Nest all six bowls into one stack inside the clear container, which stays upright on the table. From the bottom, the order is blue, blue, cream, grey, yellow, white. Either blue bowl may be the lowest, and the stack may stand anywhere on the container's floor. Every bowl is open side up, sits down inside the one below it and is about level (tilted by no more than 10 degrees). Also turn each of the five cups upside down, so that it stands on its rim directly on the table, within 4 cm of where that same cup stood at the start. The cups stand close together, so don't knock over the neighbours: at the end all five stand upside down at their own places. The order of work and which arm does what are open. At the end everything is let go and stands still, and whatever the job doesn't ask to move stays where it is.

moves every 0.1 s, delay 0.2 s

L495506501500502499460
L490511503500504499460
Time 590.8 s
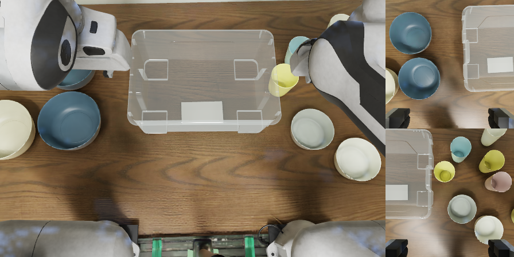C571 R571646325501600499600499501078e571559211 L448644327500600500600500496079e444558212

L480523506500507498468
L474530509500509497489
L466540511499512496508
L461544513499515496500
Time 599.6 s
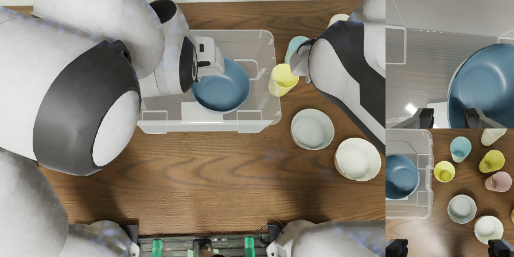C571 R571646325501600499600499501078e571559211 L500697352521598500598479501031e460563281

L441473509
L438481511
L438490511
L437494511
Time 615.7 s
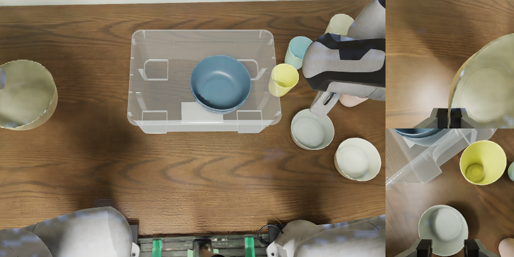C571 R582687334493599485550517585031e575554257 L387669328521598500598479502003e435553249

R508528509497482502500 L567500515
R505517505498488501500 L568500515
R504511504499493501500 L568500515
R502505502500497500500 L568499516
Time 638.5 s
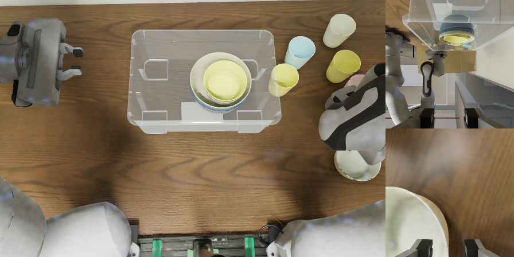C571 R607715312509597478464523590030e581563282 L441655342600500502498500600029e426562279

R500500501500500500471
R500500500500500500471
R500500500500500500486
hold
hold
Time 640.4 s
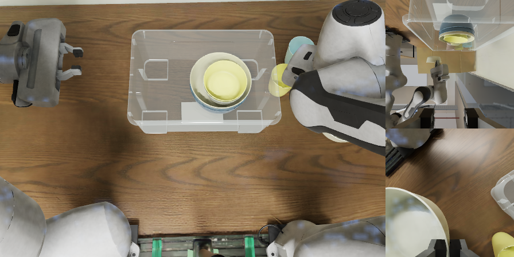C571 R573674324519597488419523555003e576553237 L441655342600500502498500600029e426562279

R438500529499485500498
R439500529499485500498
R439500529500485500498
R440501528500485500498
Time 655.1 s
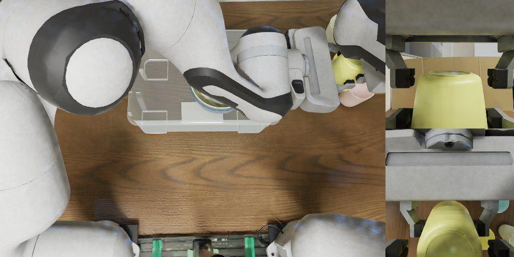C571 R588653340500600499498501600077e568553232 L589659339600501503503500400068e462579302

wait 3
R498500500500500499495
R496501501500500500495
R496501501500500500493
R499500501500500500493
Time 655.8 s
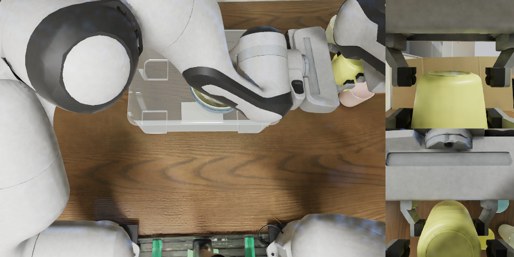C571 R588653339500600499498501600074e568553232 L589659339600500503503500400068e461580302

R500500501500500500493
R500500501500500500493
R500500501500500500493
R500500500500500500493
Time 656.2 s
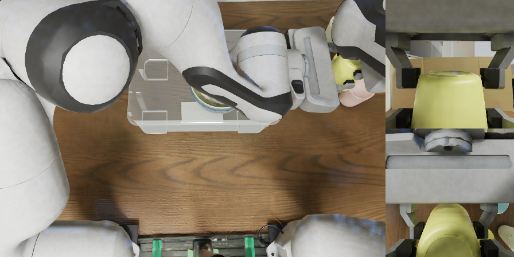C571 R587653340500600500498500600061e568553232 L589659339600500503503500400068e461580303

R500500500500500500495
R500500500500500500495 L499500500500500500514
R500500500500500500506 L499500500500500500510
L491500500500500500508
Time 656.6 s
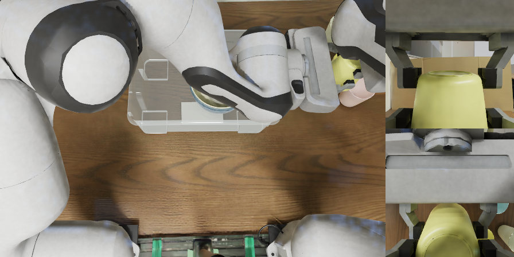C571 R587653340500600500498500600058e568553232 L589659339600500503503500400069e461580303

L483500499
L466500498
L455499497
L442499496e468479483
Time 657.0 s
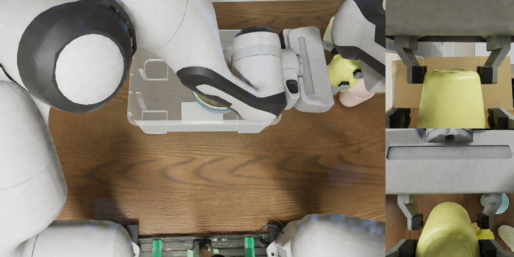C571 R587653340500600500498500600058e568553232 L584660340600501504504500400078e458578301

L435498495e468478478
R496507505 L431499496
R492513509 L432499495
R484525516 L436498494
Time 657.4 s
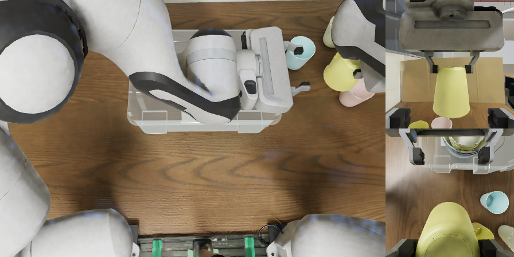C571 R587653340500600500498500600058e568553232 L564660339600501504504500400078e448571296

R480530520 L438498495
R475537524 L448499496
R474540527 L458500497
R477536524 L475500497
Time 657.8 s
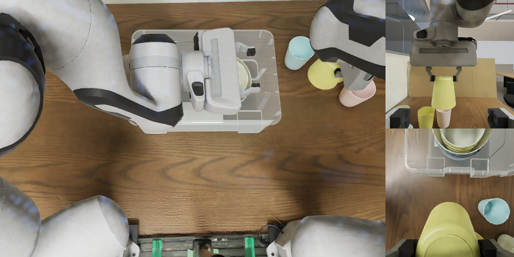C571 R580663346500600499498501600058e570552245 L534659338600501504504500400078e441562283

R481529521 L483499498
R489517513 L494499498
R491512509 L498499498
R496505504
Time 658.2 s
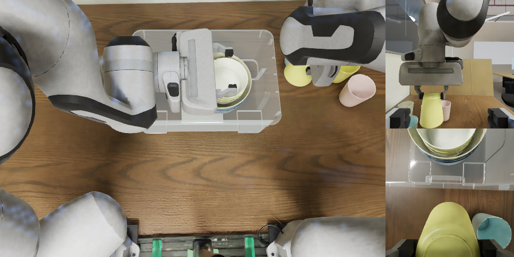C571 R572677355500600499498501600058e571554262 L524659338600500503503500400078e440560278

R499501502
hold
hold
hold
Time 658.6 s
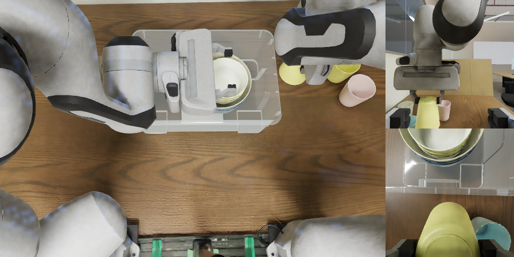C571 R570679357500600500498500600058e571555265 L524659338600500503503500400078e440560278

hold
R500511499
R500522499
R500539501
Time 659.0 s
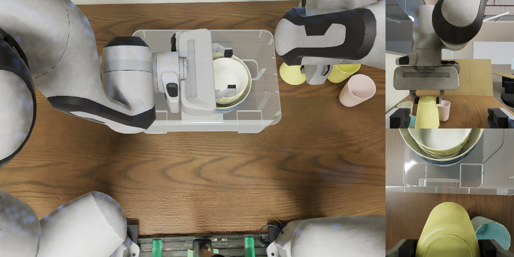C571 R570679357500600500498500600058e571555265 L524659338600500503503500400078e440560278

R500547502
R500544502
R499536502
R500523503
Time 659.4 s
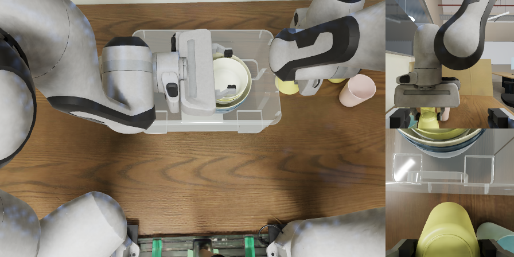C571 R570695356500600499498501600058e572560277 L524659338600500503503500400078e440560278

R500517502
R500508502
R500503501
hold
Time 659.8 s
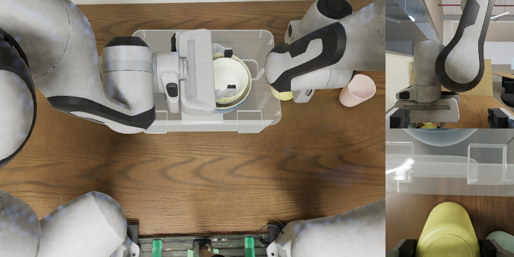C571 R570705356500600499498501600058e573564286 L524659338600500503503500400078e440560278

hold
hold
R500500501500500499514
R500500501500500499513
R499489500500500500509
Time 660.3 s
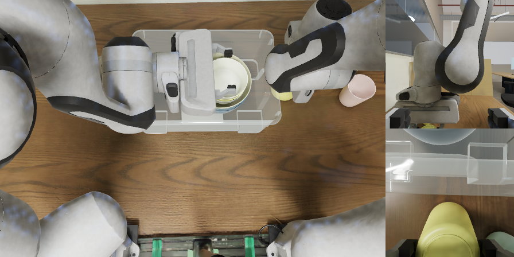C571 R570705357500600499498501600059e573564286 L524659338600500503503500400078e440560278

R500479500
R501465502
R501461505
R507468522497500500500
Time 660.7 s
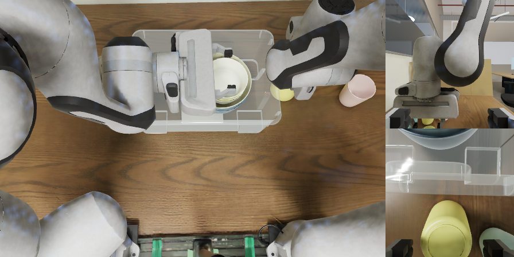C571 R570699357501600500498500600068e572562282 L524659338600500503503500400078e440560278

R512477538495500500500
R518491556493500500500
R520499561493499500500
R517509554494499500500
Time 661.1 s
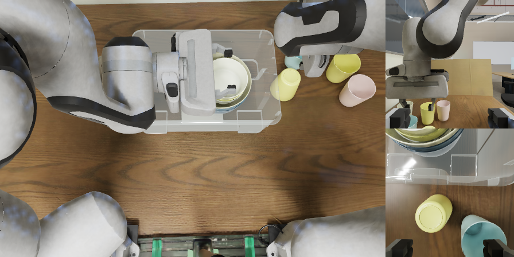C571 R574687368501600496498504600068e573561279 L524659338600500503503500400078e440560278

R514514545495500500500
R508518526
R504518514
R501510503
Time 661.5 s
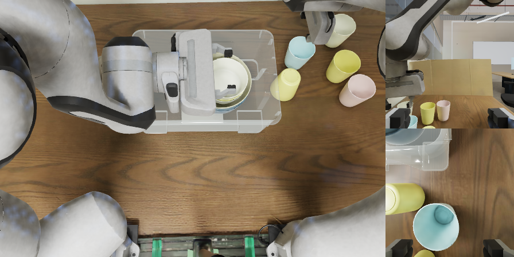C571 R580691388501599488498512599068e576571295 L524659338600500503503500400078e440560278

R501502501
hold
hold
hold
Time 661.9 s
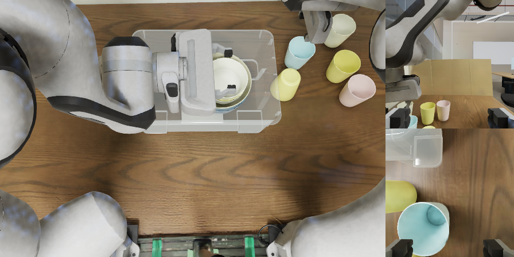C571 R581694390501599488498512599068e577575299 L524659338600500503503500400078e440560278

hold
R500500500499500500462
R500500500499500500462
R499508499500500500477
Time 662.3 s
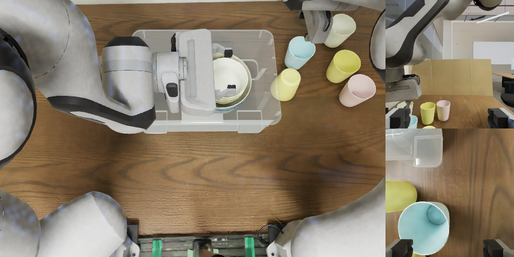C571 R581694390501599488498512599068e577575299 L524659338600500503503500400078e440560278

R499516498
R498525497500500500510
R498526498
R499520498
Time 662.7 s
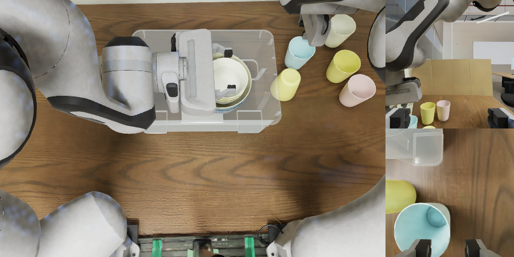C571 R581698389501599487498513599031e577576300 L524659338600500503503500400078e440560278

R499515499
R499507499
R499502500
hold
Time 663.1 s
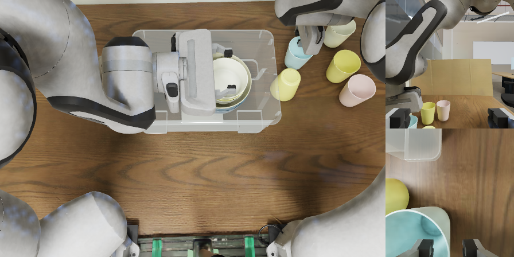C571 R580706388501599487498513599028e577580304 L524659338600500503503500400078e440560278

hold
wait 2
R500500500500500500472
R500500500500500500472
R500500500500500500487
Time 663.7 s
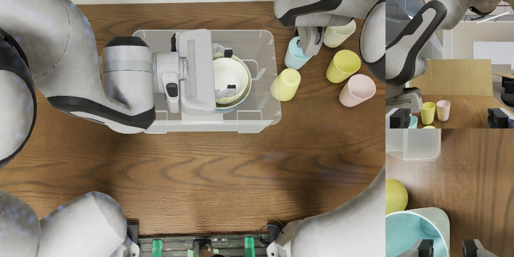C571 R580706389501599487498513599028e577580304 L524659338600500503503500400078e440560278

hold
hold
hold
R500491500 L510500501
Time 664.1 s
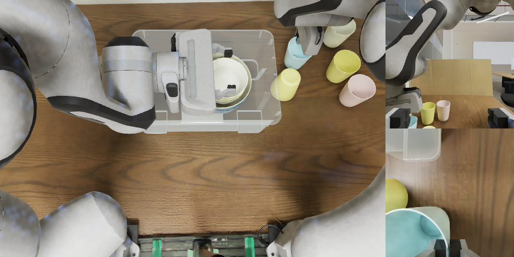C571 R580706389501599487498513599003e577579303 L524659338600500503503500400078e440560278

R500482500 L521500501
R500464499 L542501503
R499454499 L554502504
R499442497 L566502504
R500437496 L569501505
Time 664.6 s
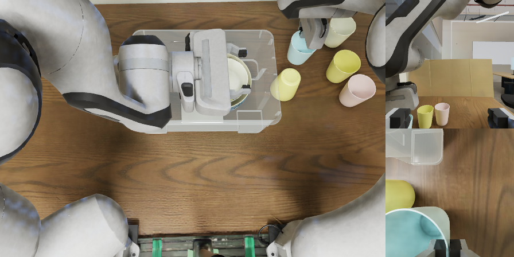C571 R581696389501599488498512599003e577575299 L535659337600500502502500400078e442562282

R502436487 L562501505
R502438480 L552501505
R505448464 L533501505
R508455454 L522502504500500499500e504514516
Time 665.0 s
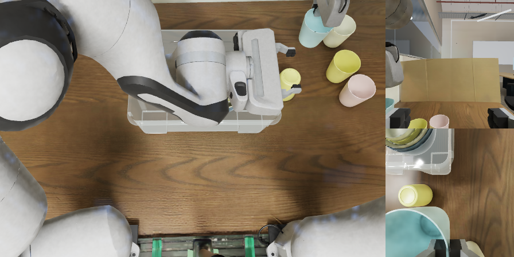C571 R581673387501599488498512599003e575566288 L560659338600500502502500400078e446569293

R511473442 L509501503e499509510
R511485439 L502501502
R510497445
R508500455
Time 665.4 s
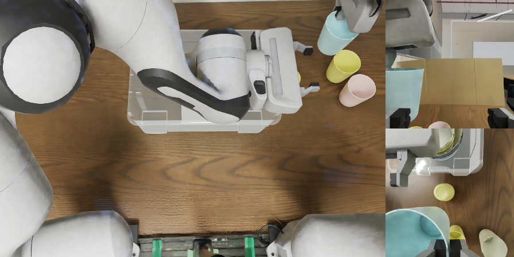C571 R584653366501599487498513599003e573555264 L570660339600499502502500400078e449574299

R506501472
R504501481
R502500493
R500500498
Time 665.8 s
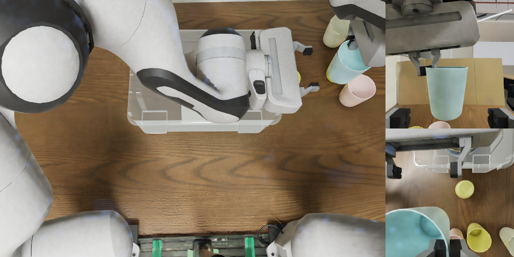C571 R587653349501599487498513599003e570552248 L570660339600499502502500400078e449574299

hold
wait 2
L509500500
L518500500
L530501500
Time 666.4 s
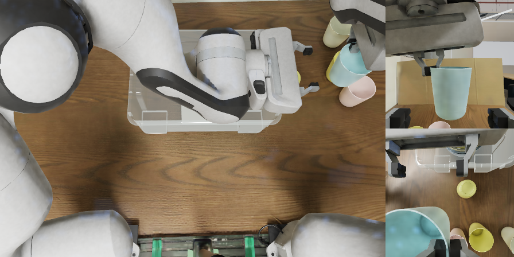C571 R588653348501599487498513599003e570552246 L570659339600499502502500400078e449574300

L535501500
L533501501
L528501502
L522501503
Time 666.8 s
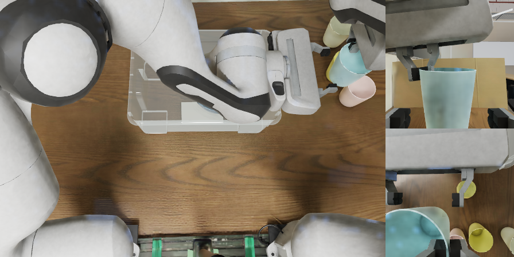C571 R588653348501599487498513599003e570552247 L581659338600499502502500400078e454578303

L519501502
L511501502
L504501501
hold
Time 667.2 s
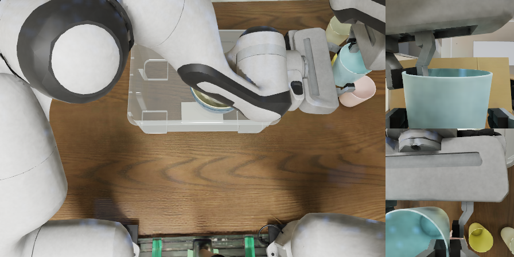C571 R588653348501599487498513599003e570552247 L590659338600499502502500400078e459582305

hold
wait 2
L500500500500499501495
L500500500500499501495
L500500500500500500493
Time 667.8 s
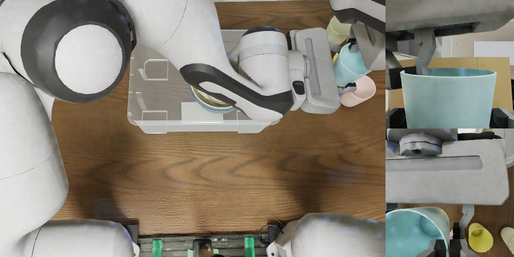C571 R588653348501599487498513599003e570552247 L590660339600500502502500400076e459582305

L500500500500500500493
L500501500500500500495
L500501499500500500493
L500500499500500500495
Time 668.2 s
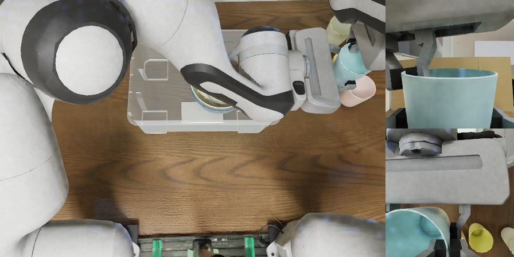C571 R588653348501599487498513599003e570552247 L590660339600500503503500400068e459582305

R501500500500500499540 L500500499500500500495
R501500500500500499540 L500500499500500500506
R500492501500500500540
R499484501500500500540 L500499502
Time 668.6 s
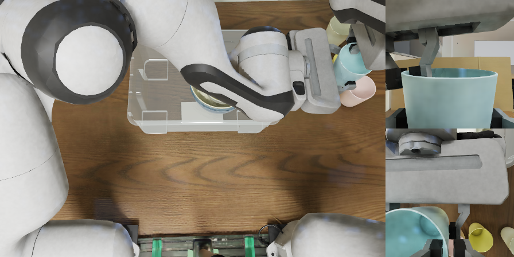C571 R588653348501599488498512599021e570552246 L590660338600500503503500400068e460582305

R499473499500500500530 L500499502511500500500
R499469496501500500517 L500500501522500501500
R500477486505500500500 L500500500537500501500
R501486477508499501500 L500500499548500501500
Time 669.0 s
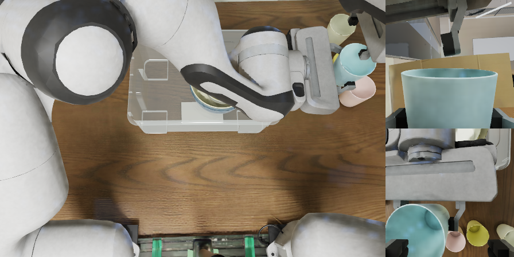C571 R588645349501599489498512599077e569552243 L590660339600500503503511401068e460582305

R501496474508499501500 L500500499552500501500
R500498479506500501500 L500501499551500502500
R499500491 L500500500551499501500
R500501498 L500500500551499501500
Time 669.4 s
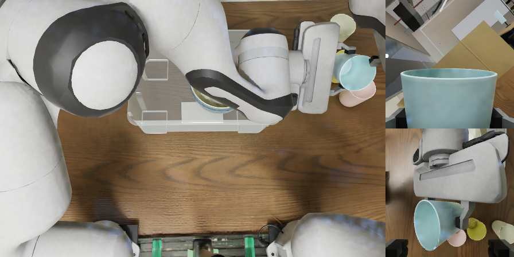C571 R588639341501600498497502600078e567553229 L590660339600500502501574432068e463579301

R500501501 L499501500552500501500
L499501500551500501500
L500500500551500501500
L500500499551499501500
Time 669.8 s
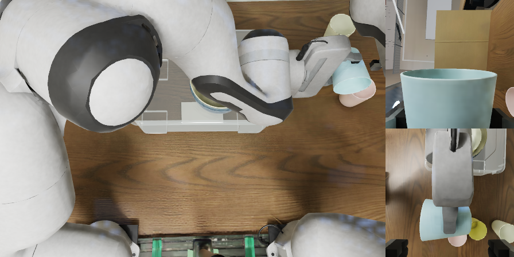C571 R588639340501600500498501600078e567554227 L590660339600500502499600505068e467577297

L500500499551499501500
L499500499551500501500
L499500500551500501500
L499499500551500501500
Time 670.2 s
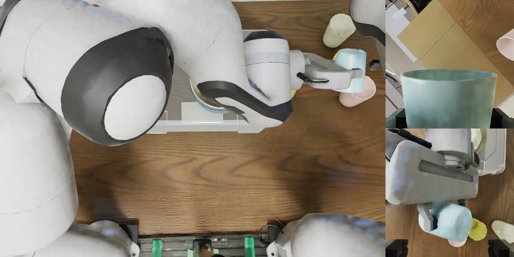C571 R588639340500600500497500600078e567554227 L590660339600500502498574567068e470575295

R500509500 L500500499540500501500
R500517500 L500500499529500501500
R500526500 L500500500514500500500
R500528501
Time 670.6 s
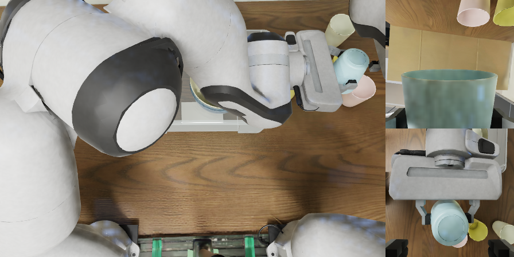C571 R588640340500600499497501600078e567554227 L590660339600500502498512599068e472574292

R500523501
R500518501
R501507500
hold
